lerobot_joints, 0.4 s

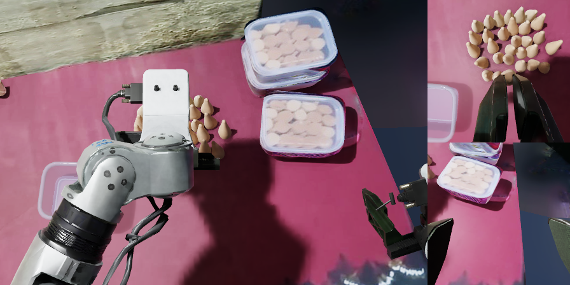R joints -27 -7 -21 -33 -49 69 79, 306 -206 144, 77 23 -60, 29 -96 1, 82. L joints -63 17 -21 23 -88 58 72, 374 62 89, 50 4 -87, 4 -100 -2, 6. Camera 115 3 746, 37 1 -93, 2 -100 0
{"right_j1.pos": -26.9, "right_j2.pos": -7.0, "right_j3.pos": -21.2, "right_j4.pos": -33.4, "right_j5.pos": -48.7, "right_j6.pos": 68.7, "right_j7.pos": 78.5, "right_grip.pos": 100, "left_j1.pos": -63.5, "left_j2.pos": 16.6, "left_j3.pos": -21.1, "left_j4.pos": 23.1, "left_j5.pos": -87.7, "left_j6.pos": 57.8, "left_j7.pos": 71.8, "left_grip.pos": 8}

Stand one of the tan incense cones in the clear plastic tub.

{"right_j1.pos": -26.9, "right_j2.pos": -7.0, "right_j3.pos": -21.2, "right_j4.pos": -33.4, "right_j5.pos": -48.7, "right_j6.pos": 68.7, "right_j7.pos": 78.5, "right_grip.pos": 100, "left_j1.pos": -52.8, "left_j2.pos": 29.5, "left_j3.pos": -14.1, "left_j4.pos": 7.8, "left_j5.pos": -97.9, "left_j6.pos": 66.7, "left_j7.pos": 73.3, "left_grip.pos": 0}
